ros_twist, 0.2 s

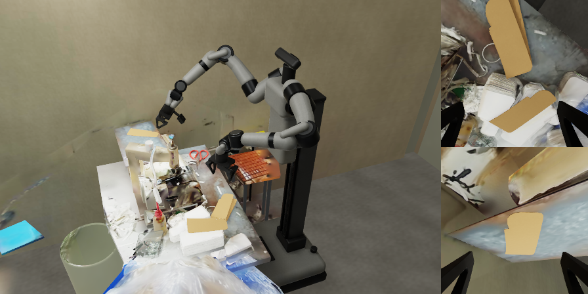R 526 -406 219, 41 -26 -87, 49 87 -3, 85. L 364 161 231, 0 0 -100, -57 82 0, 89. Camera 812 1451 1320, -27 -78 -56, -95 32 0

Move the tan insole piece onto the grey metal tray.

right_twist: {linear: {x: -0.111, y: 0.023, z: 0.105}, angular: {x: 0.00, y: -0.01, z: 0.01}}
right_gripper: {position: 0.090}
left_twist: {linear: {x: 0.000, y: 0.000, z: 0.000}, angular: {x: 0.00, y: 0.00, z: 0.00}}
left_gripper: {position: 0.090}
